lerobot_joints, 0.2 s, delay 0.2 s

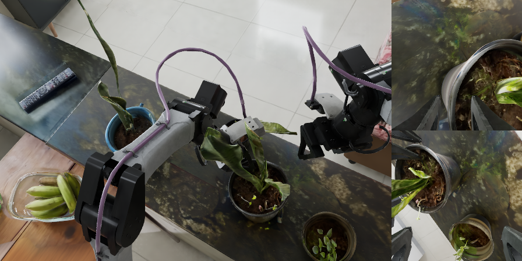R joints 23 110 105 -78 -24 4, 327 -95 215, -5 42 -91, 34 -85 -41, 80. L joints -22 117 88 -51 35 32, 352 60 111, -9 -58 -81, -83 -41 38, 27. Camera -37 6 947, 49 19 -85, 8 -98 -17
{"right_j1.pos": 23.4, "right_j2.pos": 109.5, "right_j3.pos": 104.8, "right_j4.pos": -78.1, "right_j5.pos": -23.7, "right_j6.pos": 4.0, "right_grip.pos": 89, "left_j1.pos": -22.4, "left_j2.pos": 117.3, "left_j3.pos": 88.2, "left_j4.pos": -51.0, "left_j5.pos": 35.0, "left_j6.pos": 32.4, "left_grip.pos": 30}

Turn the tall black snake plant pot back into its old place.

{"right_j1.pos": 23.4, "right_j2.pos": 109.5, "right_j3.pos": 104.8, "right_j4.pos": -78.1, "right_j5.pos": -23.7, "right_j6.pos": 4.0, "right_grip.pos": 90, "left_j1.pos": -22.5, "left_j2.pos": 117.3, "left_j3.pos": 87.1, "left_j4.pos": -49.8, "left_j5.pos": 34.7, "left_j6.pos": 31.6, "left_grip.pos": 21}
